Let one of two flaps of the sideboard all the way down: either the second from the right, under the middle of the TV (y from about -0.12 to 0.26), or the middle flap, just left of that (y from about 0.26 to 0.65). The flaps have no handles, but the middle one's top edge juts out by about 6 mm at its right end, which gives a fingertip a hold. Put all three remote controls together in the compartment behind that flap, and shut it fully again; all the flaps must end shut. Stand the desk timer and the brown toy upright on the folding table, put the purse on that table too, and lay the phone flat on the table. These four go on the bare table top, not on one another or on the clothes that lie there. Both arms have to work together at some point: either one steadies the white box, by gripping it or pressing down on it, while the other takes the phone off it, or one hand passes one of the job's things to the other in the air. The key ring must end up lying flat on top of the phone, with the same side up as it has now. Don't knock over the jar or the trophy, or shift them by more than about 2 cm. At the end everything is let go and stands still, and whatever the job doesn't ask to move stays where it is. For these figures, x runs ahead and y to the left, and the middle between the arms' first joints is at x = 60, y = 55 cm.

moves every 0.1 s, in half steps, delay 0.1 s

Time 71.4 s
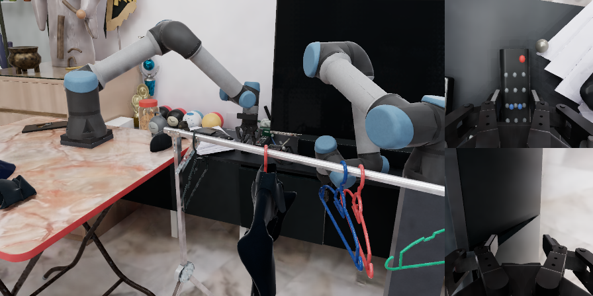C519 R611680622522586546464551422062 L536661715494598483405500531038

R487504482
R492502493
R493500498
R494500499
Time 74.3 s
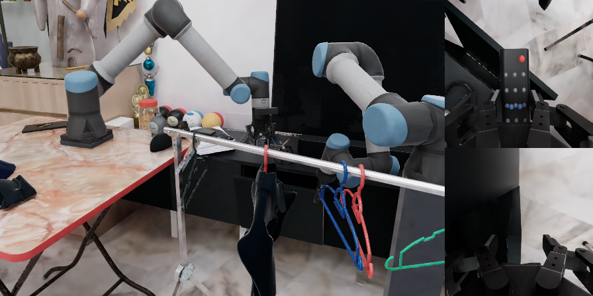C519 R600683619488591540462533413062 L547641656505598483404500472038

R488526467500464544500 L511500427500480500490
R487528465503462542500 L505500466500492500490
R486528463508460539500
R484528465510460537500
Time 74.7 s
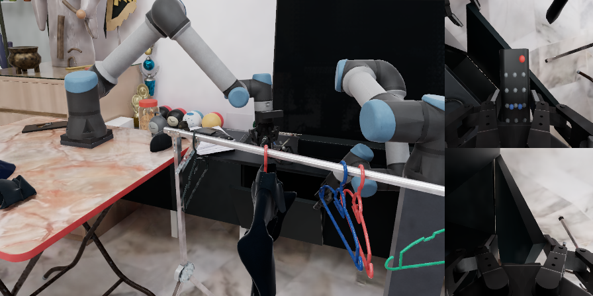C519 R598687613454582533475524406062 L549641644506599484408500462038

R481532467518458534500
R479534468519460533500
R476536468522458531500
R479534468524458530500
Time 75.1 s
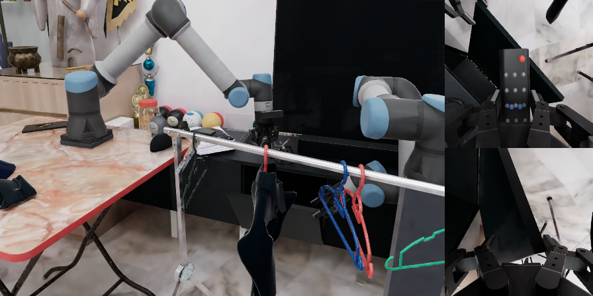C519 R594693607430566525495531405062 L549641644506599484408500462038

R479534468526456528500
R480532470527458527500
R481536467529458523500
R482538466534460522500
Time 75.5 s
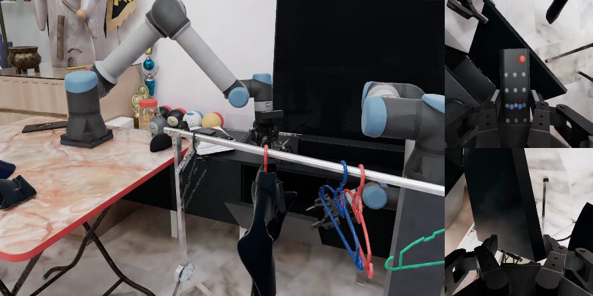C519 R589699601414549512514546412062 L549641644507598484408500462038

R482548459536460518500
R483554456537462517500
R483564453539464513500
R483570453541464509500
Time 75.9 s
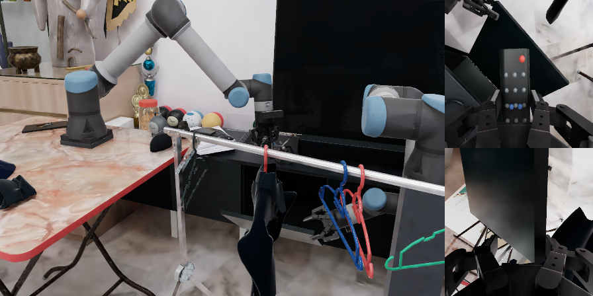C519 R586707593407538499528566430062 L549641644507598484408500462038

R483576456542466507500
R485578459541466505500
R488582464538468502500
R490584465537470500500
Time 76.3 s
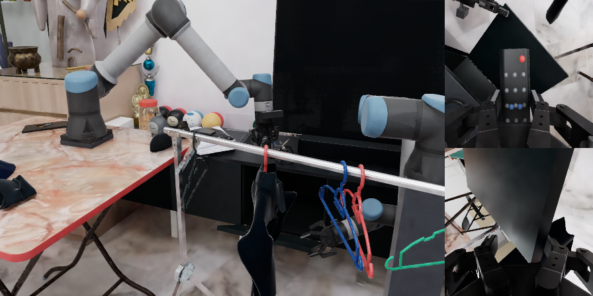C519 R583721585407535487537582457062 L549641644507598484408500462038

R490586473538472497500
R492588479536472496500
R497588485534474492500
R498590487534478492500
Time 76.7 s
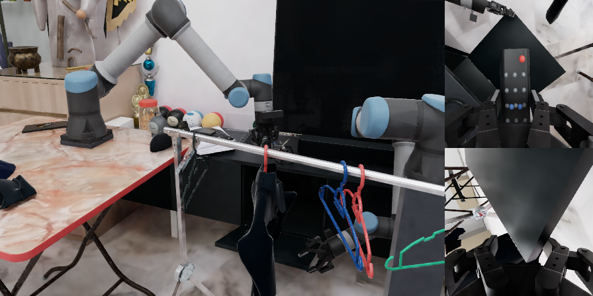C519 R581737580411541479545588484062 L549641644507598484408500462038

R500580493531482492500
R499574498529484492500
R501558502521488492500
R501550504520490493500
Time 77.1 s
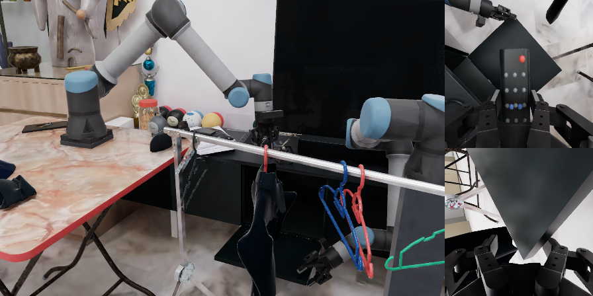C519 R581751578417550477550586505062 L549641644507598484408500462038

R502538506516494495500
R500534507514494495500
R499518506509498499500
R501508504
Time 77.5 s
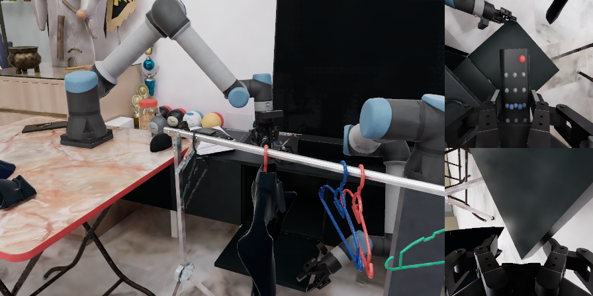C519 R582758578420555478553583515062 L549641644507598484408500462038

R500500500
hold
hold
hold
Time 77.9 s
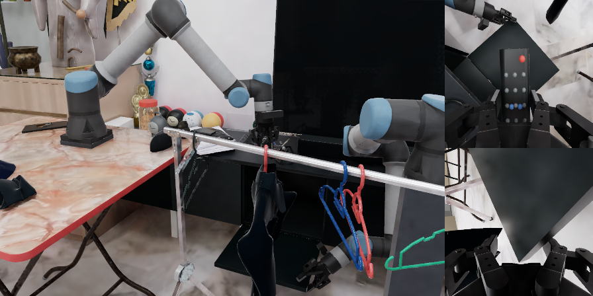C519 R582759579420555478553583516062 L549641644507598484408500462038

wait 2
R524500505
R545500511
R562486517
R559470519
R536424516
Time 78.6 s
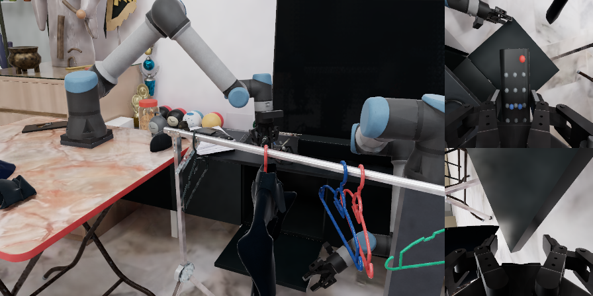C519 R589758580419555478553583516062 L549641644507598484408500462038

R514392512502500499500
R487370519508502494500
R477374529516504491500
R463378542521506487500
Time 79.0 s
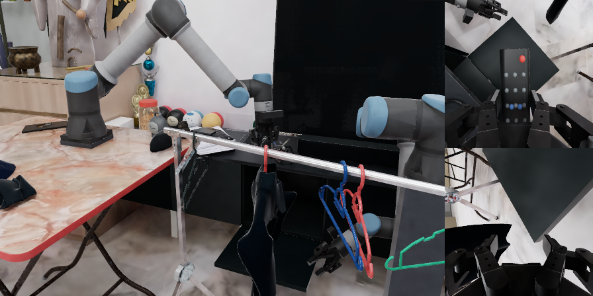C519 R591739583420557481554582518062 L549641644507598484408500462038

R460380544523506488500
R457382546524506485500
R457382546525506487500
R458382548525506487500
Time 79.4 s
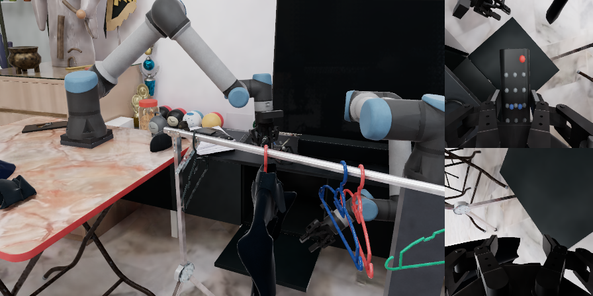C519 R584718590425566493562574527062 L549641644507598484408500462038

R458382548527506486500
R460380547528508484500
R460380547530508483500
R460380547531510482500
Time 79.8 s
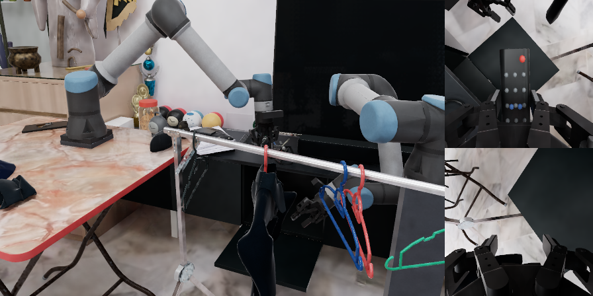C519 R576697599431572508569562536062 L549641644507598484408500462038

R460380547533510481500
R463380547535510480500
R463378547537510480500
R464378549541510478500
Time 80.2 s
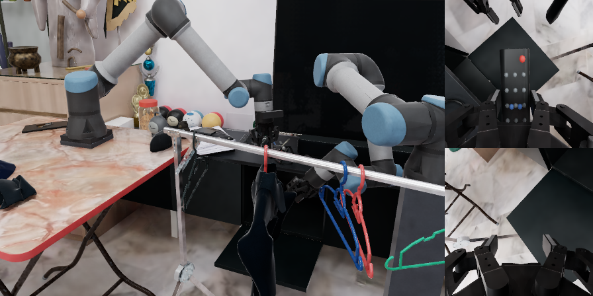C519 R570676607441576527579545542062 L549641644507598484408500462038

R464376546542512477500
R465376548542512477500
R467374546542512477500
R465380550542512479500
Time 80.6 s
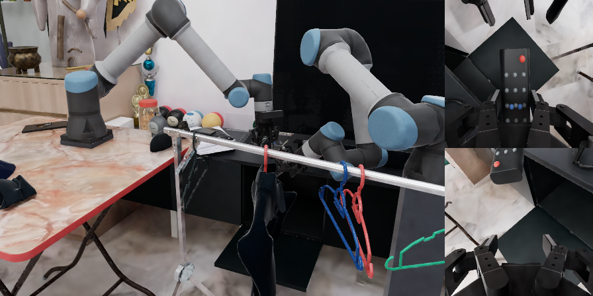C519 R563654616456574551587521545062 L549641644507598484408500462038

R465386550541512478500
R464434556528508487500
R466474559516504491500
R473512552
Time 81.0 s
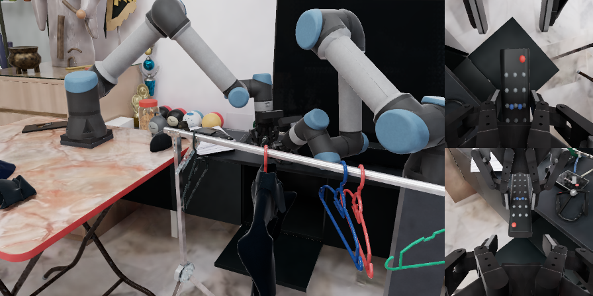C519 R557638625467565569591501542062 L549641644507598484408500462038

R481518539
R491514519
R498506507
hold
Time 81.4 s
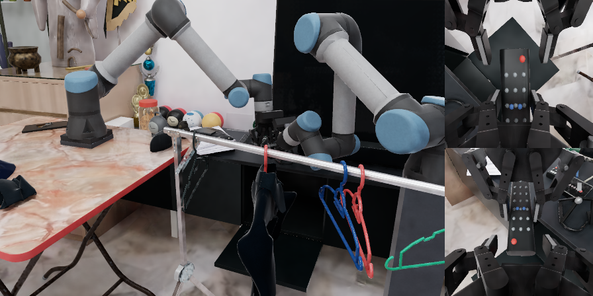C519 R554640632468564570591500542062 L549641644507598484408500462038

hold
R500500500500500500460
R501502502500500500460
R501502502500500500460
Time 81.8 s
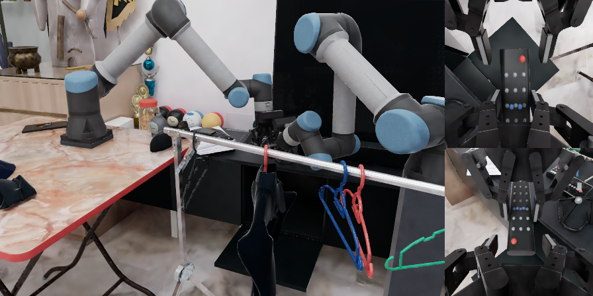C519 R554640632468564570591500542054 L549641644507598484408500462038

R501502502500500500460
R500500500500500500462
R500500500500500500462
R500500500500500500462 L500500500500500500518
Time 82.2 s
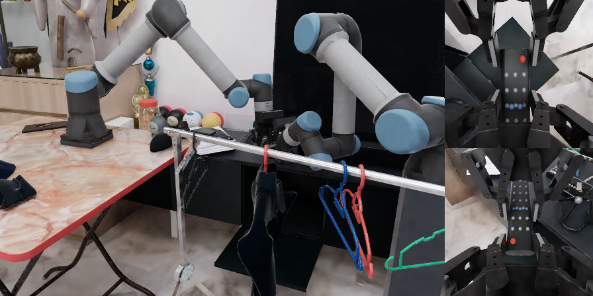C519 R554640632468564570591500542038 L549641644506599484408500462038

L500498500500500500518
L497470510500502500518
L495442516500502500511
R506538474486500495490 L481440559500512500500
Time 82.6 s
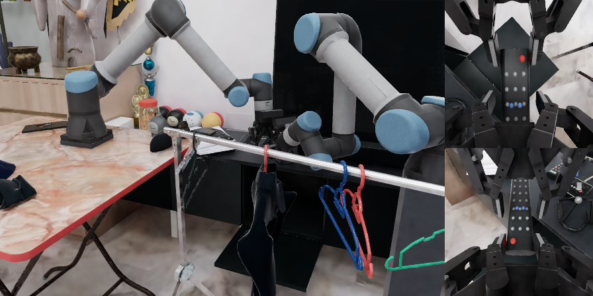C519 R554640632468564570591500542038 L548638645506599484407500462055

R514576448472500488490 L468460592500520500500
R519606434465504486490 L458480622500528500500
R518608440468508486490 L456486623502530499500
R519616454473518490490 L457490628503530500500
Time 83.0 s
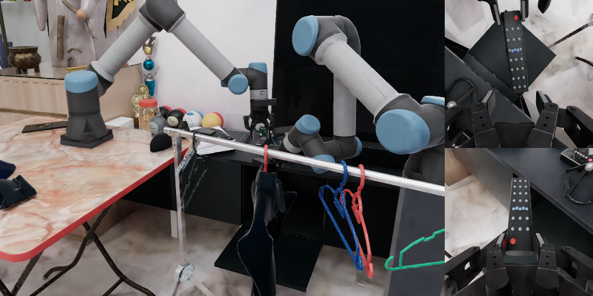C519 R557654624474576559591500540038 L543631660504599484403500475056

R519618469477524492490 L457490628503530500500
R521622487482534496490 L460492628501528502500
R519622496486538498490 L461494630500530500500
R520622503489542498490 L469500631502528499500
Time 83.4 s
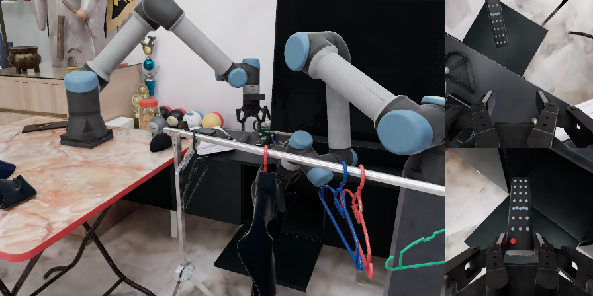C519 R561675619486585551597501525038 L536630683501599484400500494056

R521620505492542499490 L471504633502528499500
R523618515496540498490 L478514633503524500500
R524618522498540497490 L482518635501524502500
R525612541505538496490 L491526633501520502500
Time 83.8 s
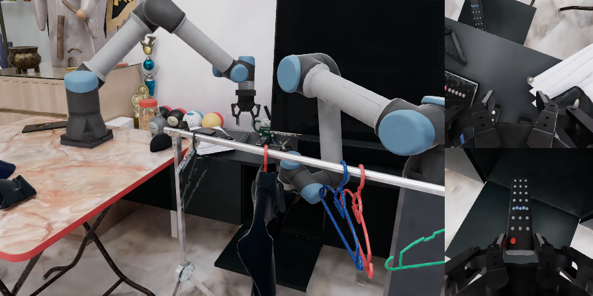C519 R565697621500587548600501498038 L531631706499599485401501511056

R526604553509536496490 L495530632501520502500
R527592572518530494490 L498534630503518500500
R530582582521528492490 L501536630501518502500
R531570596529524492490 L508552623500512500500
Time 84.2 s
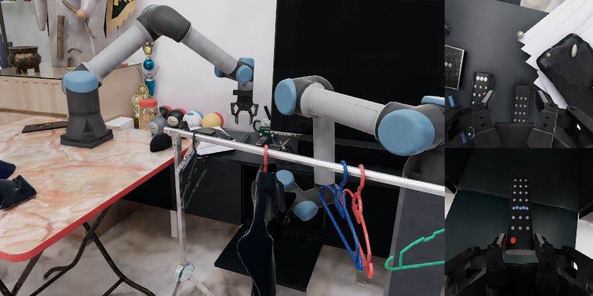C519 R570716632514584553597499477038 L531636730497599486403500524056

R531564601530522490490 L517566614500508500500
R531558604530520490490 L512550571
R531558604530520490490 L504522532
R521536566521514495490 L495504504
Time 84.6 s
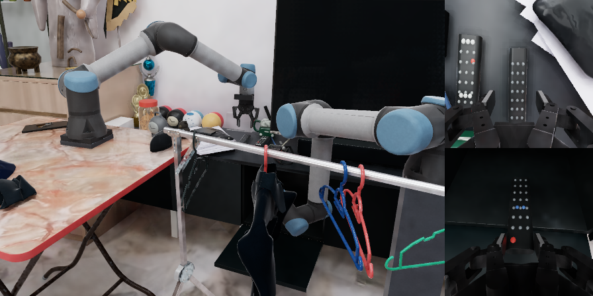C519 R575727650526571565593499464038 L534645746496599487404500529056

R510516527510506497490 L495502504
L495502504
L497502502
hold
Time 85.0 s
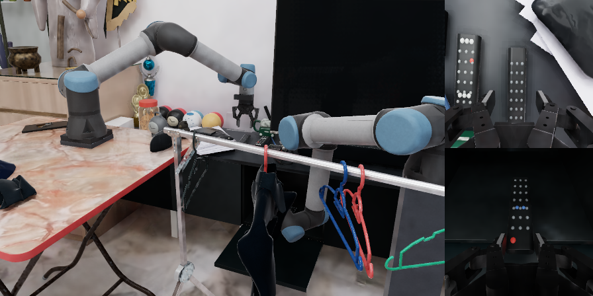C519 R577731656530567568592500460038 L533645747496599487404500528056

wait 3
R487508522 L500524503
R473516547 L502548506
R464522566 L502562506
R466522565 L501556504
